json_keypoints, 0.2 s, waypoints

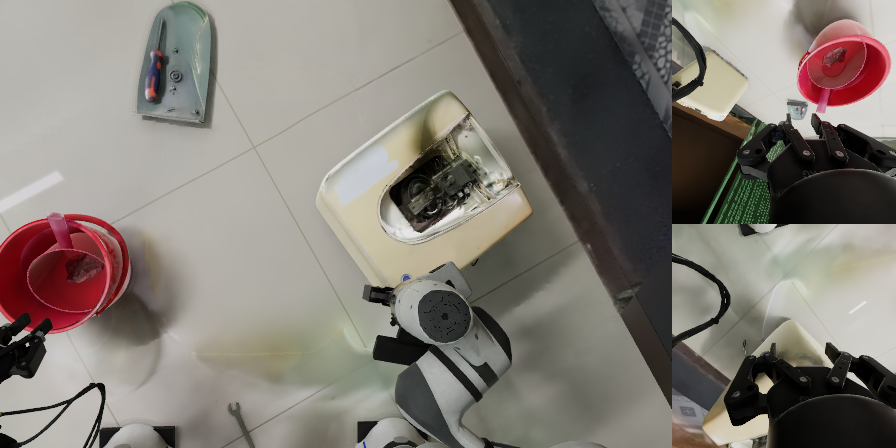R 393 -270 294, -3 0 -100, 19 98 -1, 87. L 366 361 400, 54 -35 -76, 20 94 -29, 40. Camera 500 -78 1336, 3 -7 -100, 0 -100 7
{"right": {"points": [396.1, -270.0, 414.2, 382.6, -322.9, 294.7, 402.9, -218.1, 293.7]}, "left": {"points": [300.8, 403.2, 491.4, 371.9, 389.5, 391.2, 360.0, 333.4, 408.3]}}

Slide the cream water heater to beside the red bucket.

{"right": {"points": [407.8, -258.6, 418.1, 396.6, -309.1, 297.5, 418.5, -205.5, 298.7]}, "left": {"points": [300.7, 403.2, 491.5, 371.9, 389.6, 391.2, 360.0, 333.3, 408.3]}}
